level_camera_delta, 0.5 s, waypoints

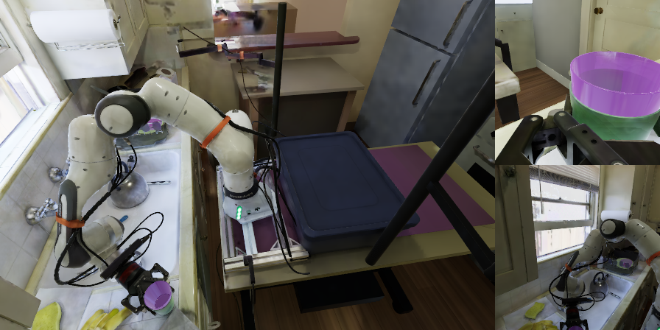R -253 807 250, 85 16 -50, -50 -3 -86, 72. Camera 865, 0 69 73, 100 0 0

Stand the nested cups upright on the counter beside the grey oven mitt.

R497506501502499497460
